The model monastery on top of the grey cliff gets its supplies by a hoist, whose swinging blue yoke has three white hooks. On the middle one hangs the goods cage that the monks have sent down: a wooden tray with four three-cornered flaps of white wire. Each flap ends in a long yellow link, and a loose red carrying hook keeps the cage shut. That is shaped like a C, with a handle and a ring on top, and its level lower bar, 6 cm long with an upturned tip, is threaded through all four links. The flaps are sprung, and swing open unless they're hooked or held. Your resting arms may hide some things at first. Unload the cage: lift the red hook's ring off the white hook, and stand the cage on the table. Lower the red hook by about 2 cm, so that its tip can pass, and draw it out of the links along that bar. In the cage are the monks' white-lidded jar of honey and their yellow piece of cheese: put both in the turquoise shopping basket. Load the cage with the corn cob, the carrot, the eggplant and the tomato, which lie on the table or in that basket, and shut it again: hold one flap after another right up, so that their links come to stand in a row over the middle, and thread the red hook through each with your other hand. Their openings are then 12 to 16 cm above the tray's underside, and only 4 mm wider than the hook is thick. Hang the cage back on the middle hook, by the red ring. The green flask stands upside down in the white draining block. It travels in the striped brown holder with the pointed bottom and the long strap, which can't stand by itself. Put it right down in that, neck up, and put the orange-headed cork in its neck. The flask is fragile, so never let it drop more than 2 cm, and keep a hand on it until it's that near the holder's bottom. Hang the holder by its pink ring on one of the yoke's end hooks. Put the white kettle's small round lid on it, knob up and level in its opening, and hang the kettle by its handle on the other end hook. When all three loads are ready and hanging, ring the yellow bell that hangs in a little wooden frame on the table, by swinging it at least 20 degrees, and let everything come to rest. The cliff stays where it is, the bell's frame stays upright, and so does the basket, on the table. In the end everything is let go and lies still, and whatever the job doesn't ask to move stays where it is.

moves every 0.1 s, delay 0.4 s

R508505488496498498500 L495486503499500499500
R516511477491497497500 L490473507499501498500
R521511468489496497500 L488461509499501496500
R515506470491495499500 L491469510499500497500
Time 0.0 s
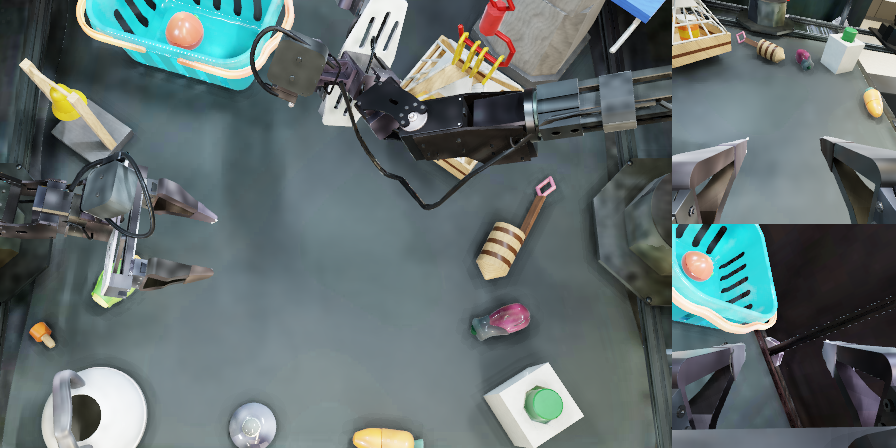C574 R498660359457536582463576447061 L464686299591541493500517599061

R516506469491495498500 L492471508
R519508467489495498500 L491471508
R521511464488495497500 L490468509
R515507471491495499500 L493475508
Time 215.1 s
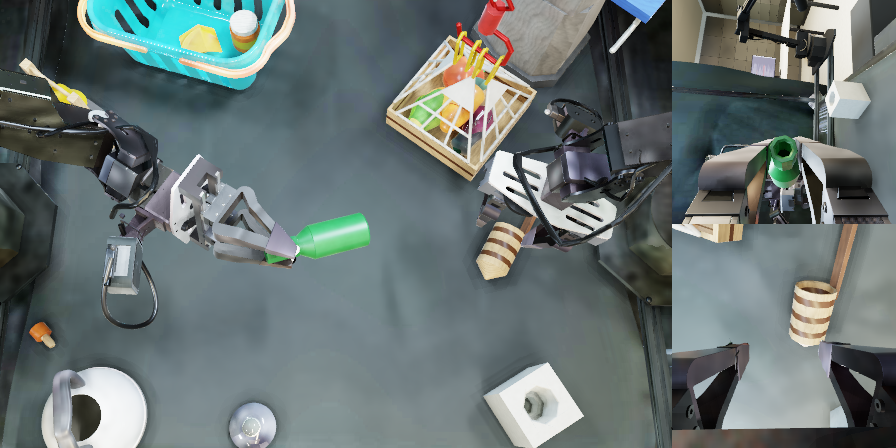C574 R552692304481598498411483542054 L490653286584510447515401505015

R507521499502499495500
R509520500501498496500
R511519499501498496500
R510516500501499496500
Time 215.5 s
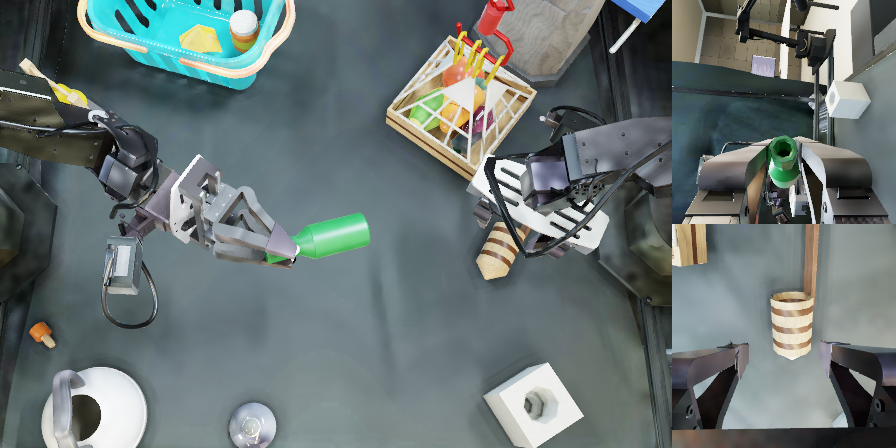C574 R553695304496600500414497552054 L490653286584510447515401505015

R510516500501498495500
R510515500501498495500
R508509499500499497500
R505503499
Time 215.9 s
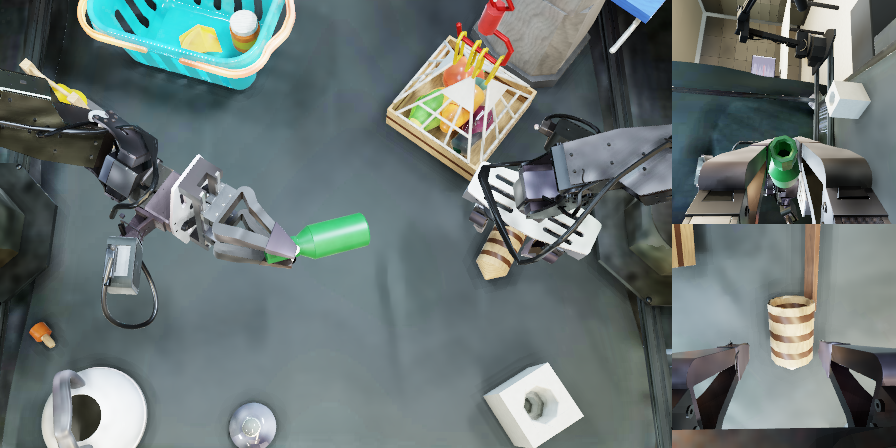C574 R554700304497600501415497552054 L490653286584510447515401505015

R505503499
R505503500
R505503500
R505503500
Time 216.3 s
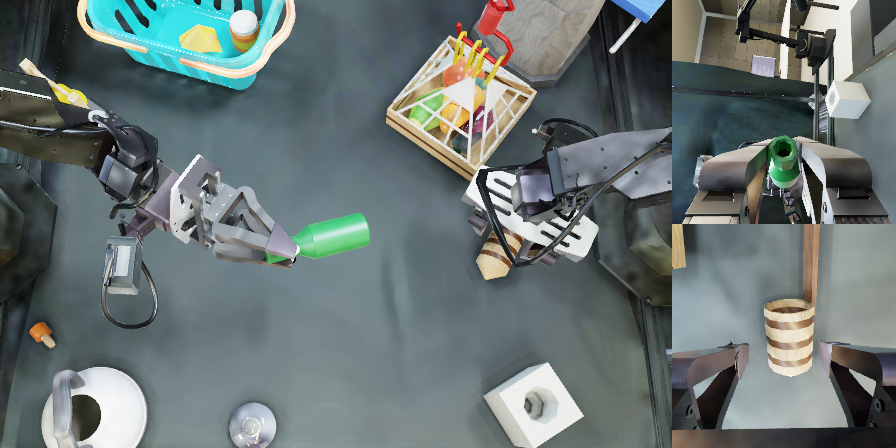C574 R554702304497600500415498552054 L490653286584510447515401505015

R504502500
R505503500
R505503500
R505503500
R504503500
R504502500
R505503500
R504503500
R505503500
R510514500500498496500
R512522500501498495500
R515524501501498494500
R512523501501498495500
R510522500501498496500
R509517500501498496500
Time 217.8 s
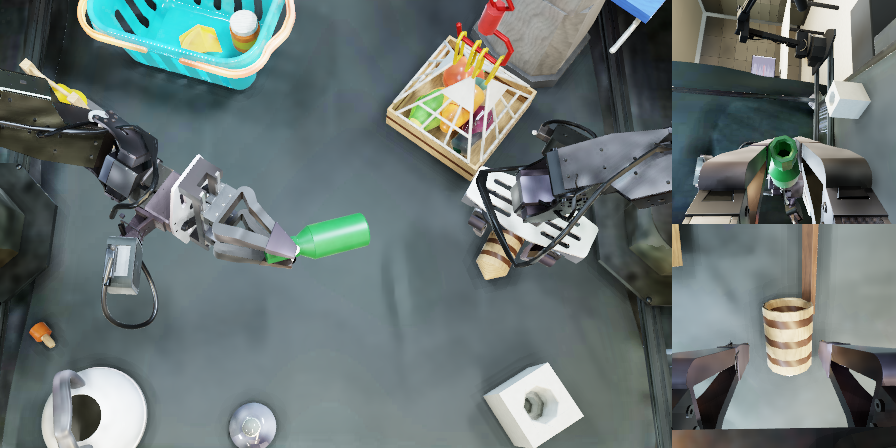C574 R555704303498600500415499552054 L490653286584510447515401505015

R509515499501498497500
R509515499501498497500
R509515499501498497500
R509511499500498496500
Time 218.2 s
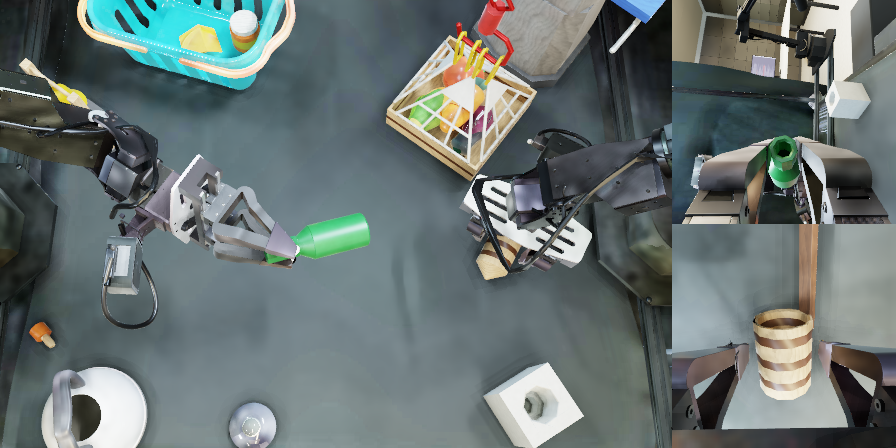C574 R555710304499600500415499552054 L490653286584510447515401505015

R510508499501498496500
R510506500501498496500
R510506500501498496460
R510506499501497496460
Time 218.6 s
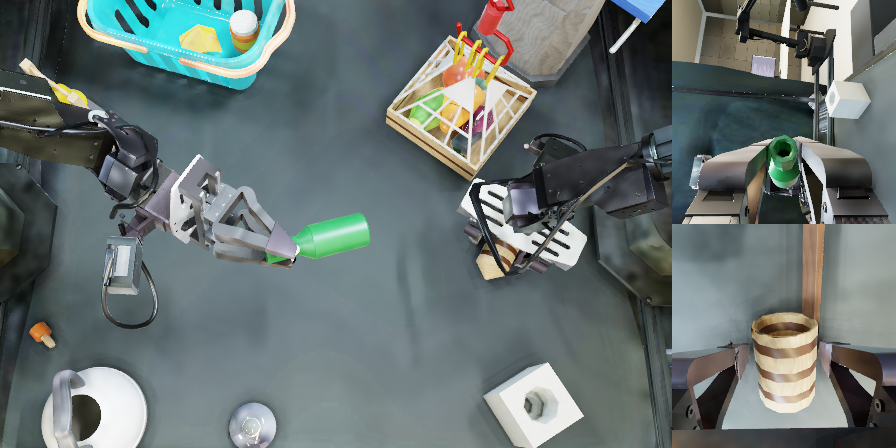C574 R555712303499600500415499553054 L490653286584510447515401505015

R510506500501497496460
R510506500501498497460
R510505499501498497460
R510505499501497497460
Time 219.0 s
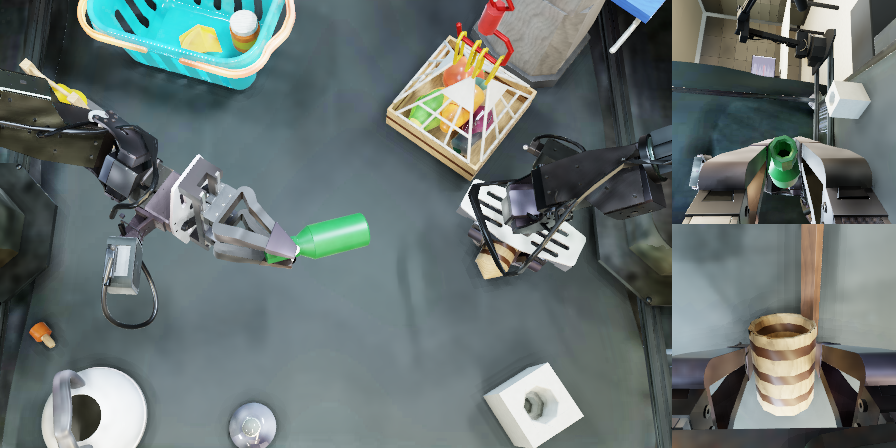C574 R555713303499600500415499553040 L490653286584510447515401505015

R505502500501498498490
R500499500500499500490
hold
R503500500
R503501501
R504502501
R504502501
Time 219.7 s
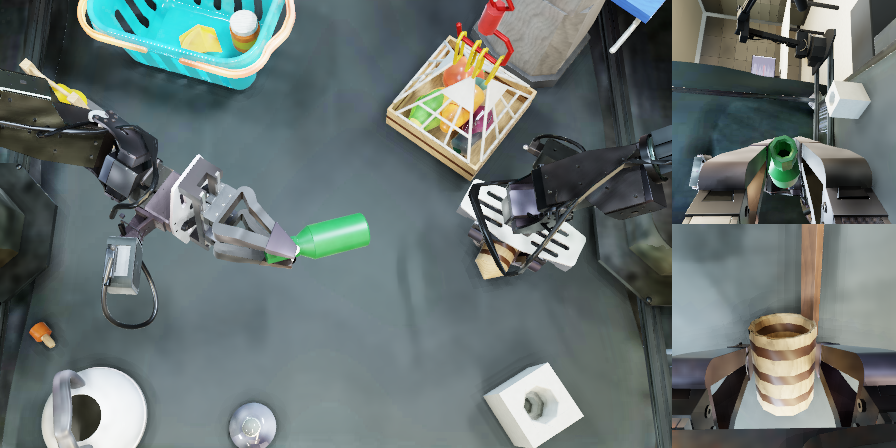C574 R555712303498600500415499553040 L490653286584510447515401505015

R504502501
R504502501
R503501501
R504502501
R504502501
R504502501
R504502501
R504502501
R504502501
R502487501 L499495498497497504490
R499472501501499500490 L498490496493494508490
R497471500 L498489494493495508490
R494474499503496501490 L499488496492494509490
R491476498505493500490 L500488498490491511490
R490485497509487499490 L500486499488489511490
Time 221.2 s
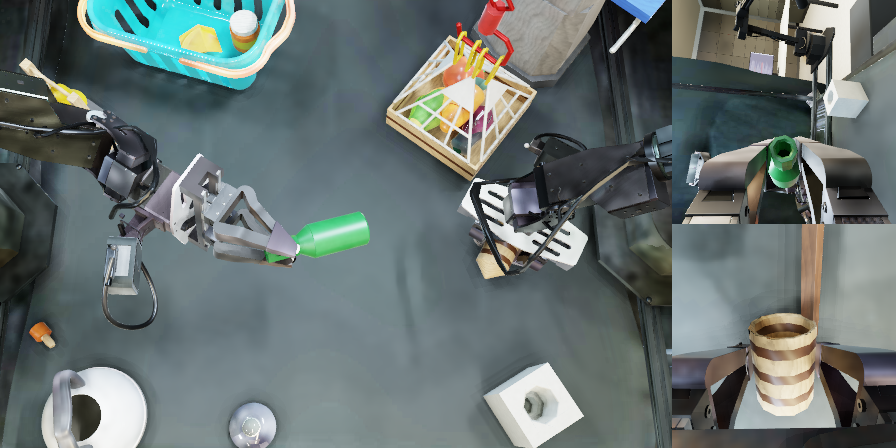C574 R555708303498600500415499552040 L490653286585513449520403510015

R490494495512483499490 L500486497487489511490
R486496495515481500490 L501485498486488511490
R482495494515481501490 L500485498486488510490
R479494494516481502490 L500485498486487509490
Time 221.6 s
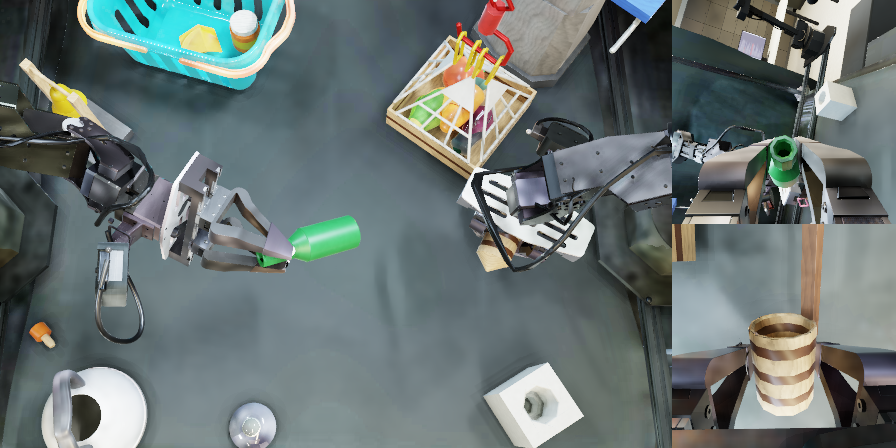C574 R552700304497600505411495546040 L489651285588519456532409525015

R478493494516482503490 L500485498486487508490
R478493494516482503490 L500486498485487508490
R478492494517482503490 L501487498484487507490
R477492494517483504490 L501487499485486506490
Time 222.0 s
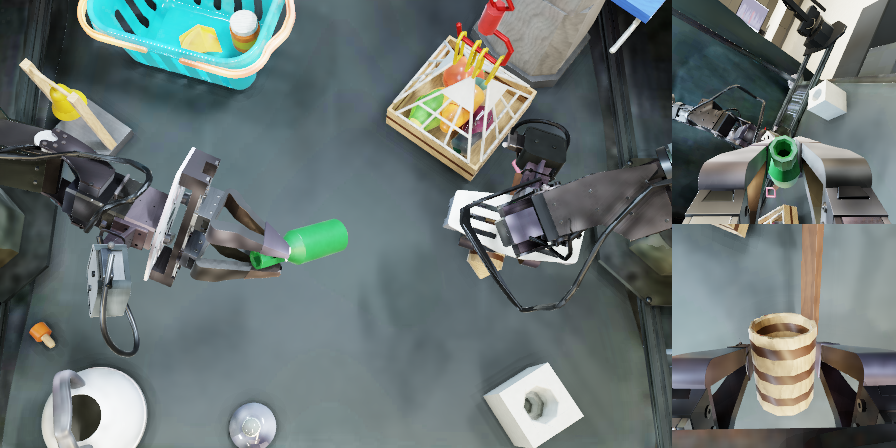C574 R547699302493597521404488524040 L488649285590525466540421547015

R476491493517483505490 L500486498486485506490
R476491493518483505490 L500488497487484506490
R476491493518484505490 L502491497490484505490
R475490492518484506490 L503494498491483505490
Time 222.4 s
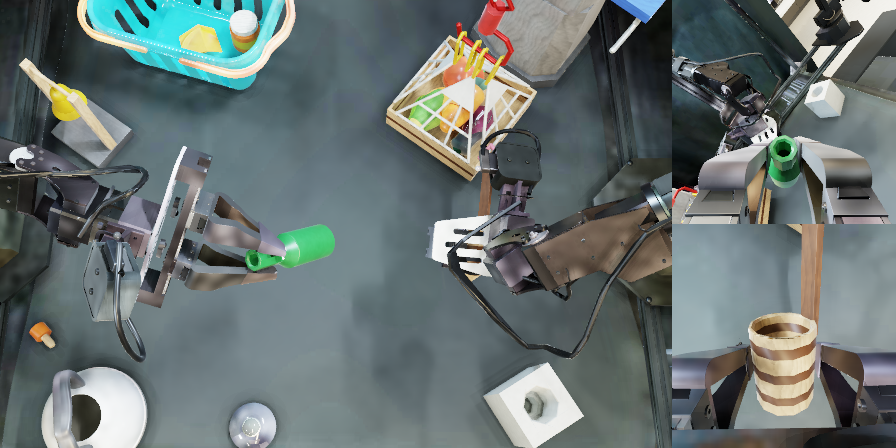C574 R539696300483591537402481501040 L487647284592530476538437567015

R474489492518484507490 L503497498490483505490
R473489492519484507490 L502496497490482504490
R473489491519485507490 L502494498490482502490
R473488491519485508490 L502492497491482501490
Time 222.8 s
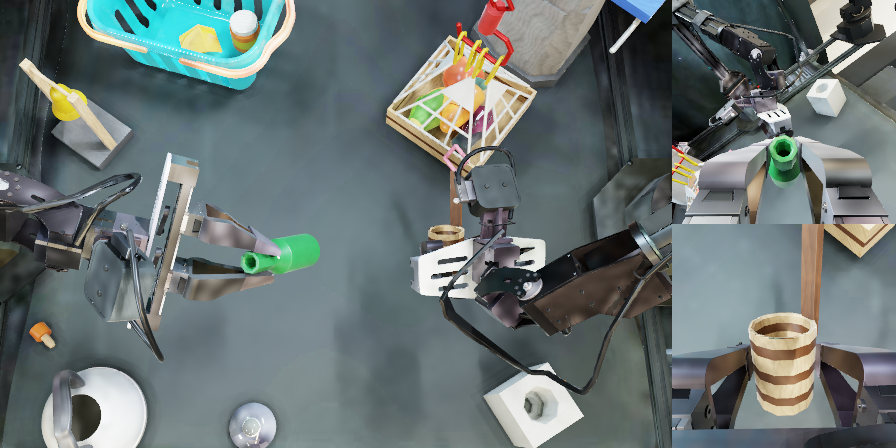C574 R531694299470581550405478479040 L486646284593536490527454584015

R473488490519485508490 L502492498491481500490
R472487490519486509490 L501491498491481498490
R472487489518486509490 L501492498492481497490
R472487489518486510490 L502491498493481496490
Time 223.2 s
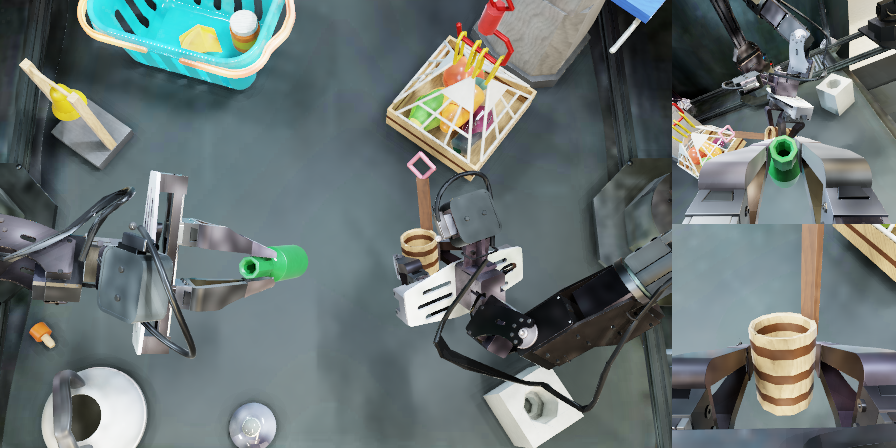C574 R522691297454566560412477458040 L486646283591540505509469595015

R471485488518485510490 L502491498493480495490
R470485490519486510490 L501491498493480494490
R469485491518486511490 L501490498494480493490
R469485492517487511490 L501490499495481492490
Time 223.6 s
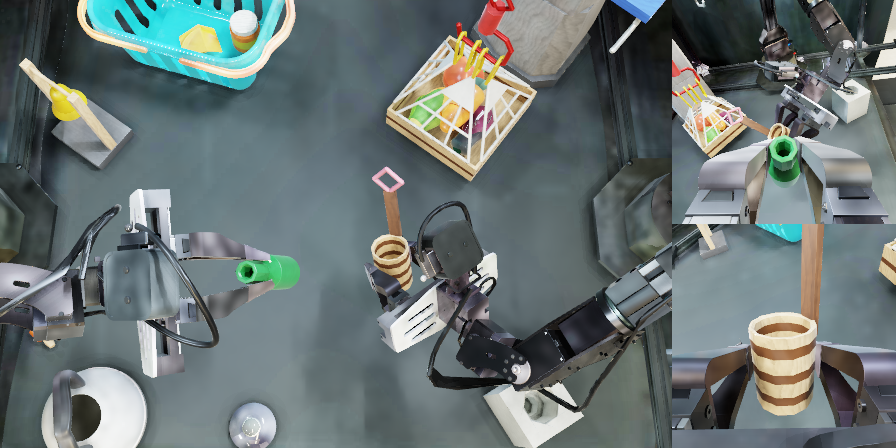C574 R513688295439548563423480440040 L485646282588542521485483597015

R472486493515489510490 L501490499497484492490
R477487496512492509490 L502491500498487493490
R482488497509493508490 L502491501500493495490
R484489497507494507490 L502492501502497497490
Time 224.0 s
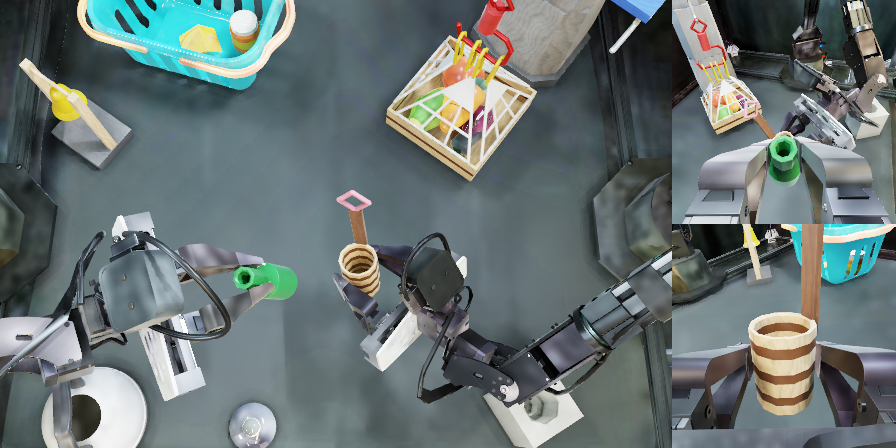C574 R503685292424527559436487424040 L484645281583540538460495592015

R487490497506495506490 L503492502502499498490
R489490496505495505490 L503493501
R490491497504496505490 L503493502
R490492497504496505490 L502493501
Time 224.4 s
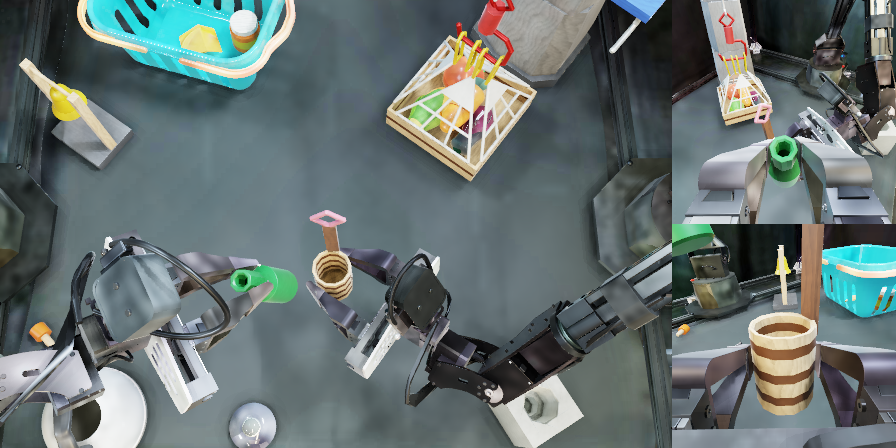C574 R496683290417514554444491417040 L483645281580539546450500587015

R492492498503497505490 L502494502
R497493499502498503490 L503493501
R501493498 L502494502
R502495500 L502493502
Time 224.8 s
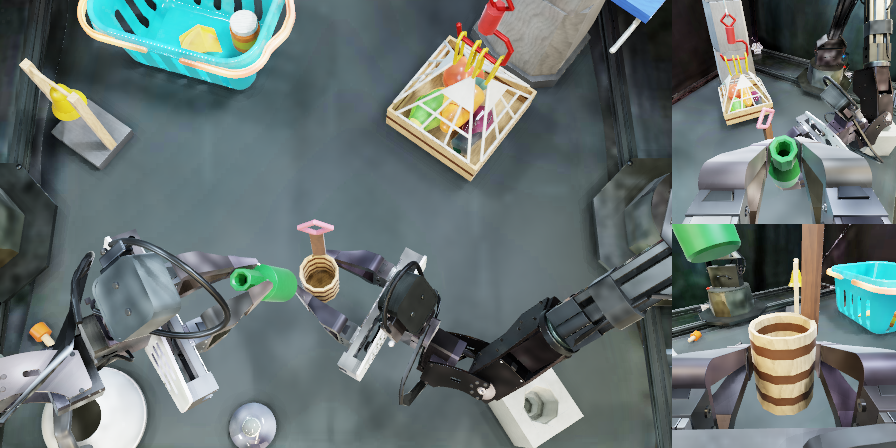C574 R492681289414508550449494414040 L483645282580539546450500587015

R501495499 L502493502
R501495499 L502493502
R501494499 L502493502
R501494500 L502493502
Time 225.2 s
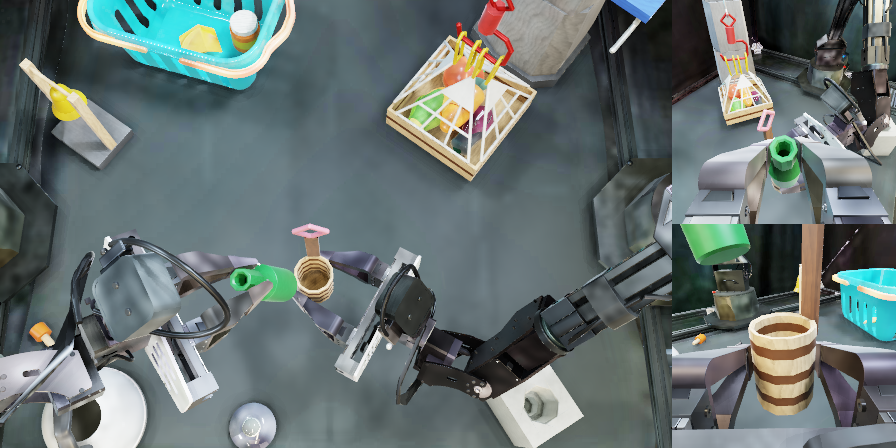C574 R492681289413506549450495413040 L483645282580539546450500587015

R501494499 L502493502
R501495499 L502493502
R501496500 L502494502
R501497499 L502493502
R501498499 L502493501
R501498499 L502493501
R501498500 L502493502
R501498500 L502493502
